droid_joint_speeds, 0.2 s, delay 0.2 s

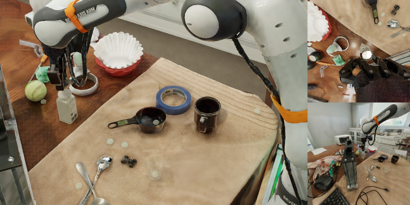R joints -9 35 2 -88 -2 123 -25, 696 -93 141, 0 0 -100, -31 95 0, 44. Camera 38 814 1084, 28 -67 -68, -92 -38 0

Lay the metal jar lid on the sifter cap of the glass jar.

[0.00, 0.06, 0.00, -0.02, 0.00, 0.08, 0.00, 0.97]
